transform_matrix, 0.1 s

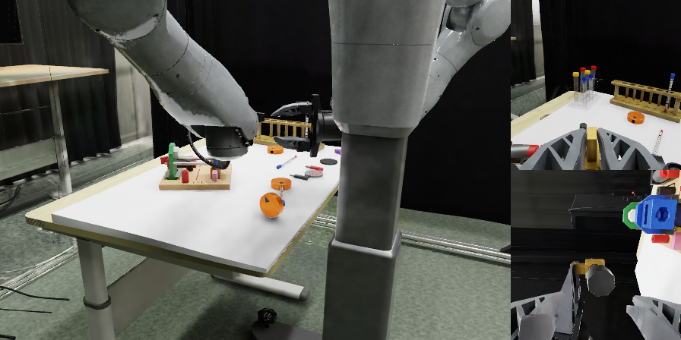R 234 -173 159, 88 47 0, -1 0 -100, 54. L 330 -113 188, 46 -88 -13, -88 -47 3, 7. Camera -139 736 389, 41 -85 -32, -90 -43 0
right matrix: 0.474 -0.006 0.881 0.234 -0.881 0.000 0.474 -0.173 -0.003 -1.000 -0.005 0.159; gripper: 0.054
left matrix: 0.085 -0.883 0.461 0.330 -0.103 -0.468 -0.878 -0.113 0.991 0.028 -0.131 0.188; gripper: 0.007

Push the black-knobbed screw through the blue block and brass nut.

right matrix: 0.475 -0.002 0.880 0.246 -0.880 0.004 0.475 -0.165 -0.004 -1.000 0.000 0.160
left matrix: 0.085 -0.883 0.462 0.330 -0.102 -0.469 -0.877 -0.113 0.991 0.028 -0.130 0.188; gripper: 0.000
